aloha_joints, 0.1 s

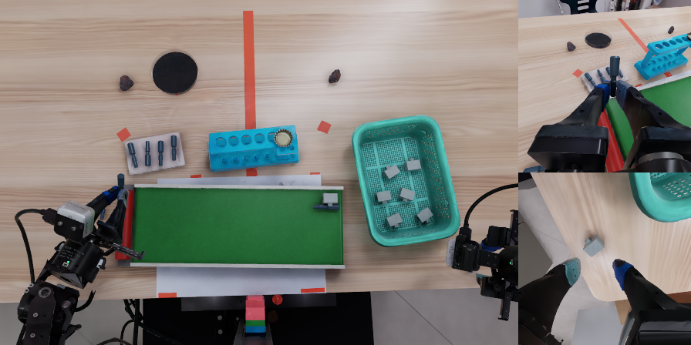R joints 10 79 -62 75 6 35 -4, 130 -386 48, 1 0 -100, 98 -22 1, 40. L joints 27 -31 -2 82 -22 -27 -15, 255 213 108, 85 -40 -35, -39 -92 9, 7. Camera 159 3 856, 16 -2 -99, -3 -100 1
[0.469, -0.542, -0.039, 1.425, -0.376, -0.475, -0.255, 0.08, 0.173, 1.373, -1.080, 1.317, 0.102, 0.609, -0.075, 0.44]

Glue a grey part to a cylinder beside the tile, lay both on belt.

[0.469, -0.542, -0.039, 1.425, -0.376, -0.475, -0.255, 0.00, 0.120, 1.370, -1.016, 1.321, 0.618, 0.521, -0.364, 0.45]
